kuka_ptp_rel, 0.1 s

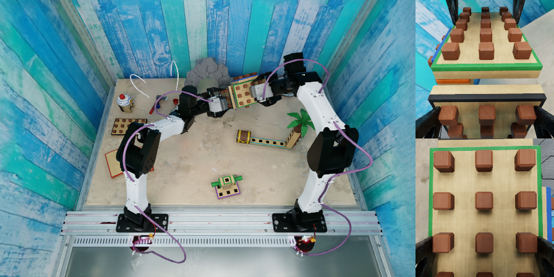R joints 7 109 105 -49 -34 -101, 471 -155 229, 42 61 -67, 70 25 67, 77. L joints -26 116 74 30 36 49, 463 -32 192, 45 -88 -16, -71 -24 -66, 77. Camera -152 25 943, 49 2 -87, 0 -100 -2

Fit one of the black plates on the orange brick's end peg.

R: PTP_REL {A1 -0.02, A2 0.12, A3 0.20, A4 -0.20, A5 -0.07, A6 -0.30}
R: GRIP(36.2)
L: PTP_REL {A1 0.02, A2 0.08, A3 0.03, A4 0.04, A5 0.01, A6 -0.05}
L: GRIP(36.5)
